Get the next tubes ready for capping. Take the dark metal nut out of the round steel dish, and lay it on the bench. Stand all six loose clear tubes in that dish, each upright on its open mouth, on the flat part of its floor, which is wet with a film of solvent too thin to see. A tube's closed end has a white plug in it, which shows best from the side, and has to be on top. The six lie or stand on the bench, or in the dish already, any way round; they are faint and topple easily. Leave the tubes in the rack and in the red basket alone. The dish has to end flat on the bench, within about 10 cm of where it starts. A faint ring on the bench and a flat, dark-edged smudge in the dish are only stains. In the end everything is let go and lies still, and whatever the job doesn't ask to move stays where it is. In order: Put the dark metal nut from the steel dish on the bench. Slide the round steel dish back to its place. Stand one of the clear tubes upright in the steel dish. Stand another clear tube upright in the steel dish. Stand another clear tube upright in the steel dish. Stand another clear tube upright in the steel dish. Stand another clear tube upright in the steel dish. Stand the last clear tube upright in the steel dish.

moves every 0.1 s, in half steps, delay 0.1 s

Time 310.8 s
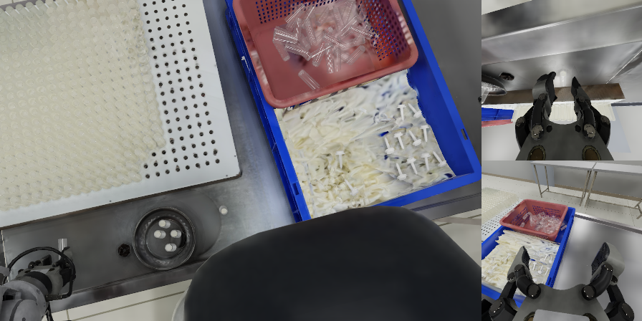C580 R603673317445524580582499557121e603698210 L410731241496594534400499492028e410593234

L502516500
L500508502
hold
hold
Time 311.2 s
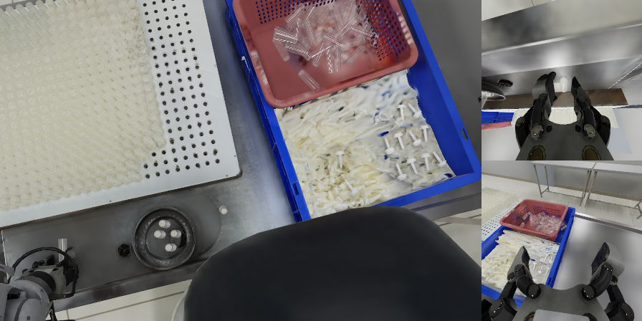C580 R603673317445524580582499557121e603698210 L410735240496594534400499492028e408597235

hold
hold
L500500500500500500480
L500500500500500500480
L500500500500500500488
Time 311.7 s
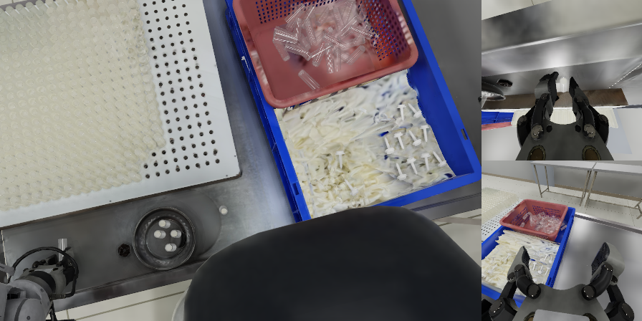C580 R603673317445524580582499557121e603698210 L410735241496594534400499492016e408597235

L500500500500500500494
L500500500500500500495
L500500500500500500495
L502490500498498500490
